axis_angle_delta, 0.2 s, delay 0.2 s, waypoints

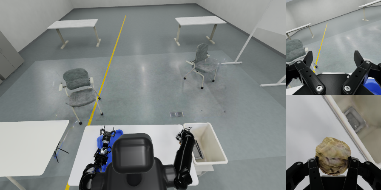R 372 -447 100, 19 -24 -95, -58 -81 9, 55. L 534 291 195, 100 -7 -2, -7 -95 -30, 87. Camera -124 -52 1338, 69 -1 -73, -4 -100 -2

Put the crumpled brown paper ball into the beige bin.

right position: 1.4 -17.1 4.0; rotation: -0.65 -0.60 -0.47 19.3; gripper: 5.1
left position: 0.0 0.0 0.0
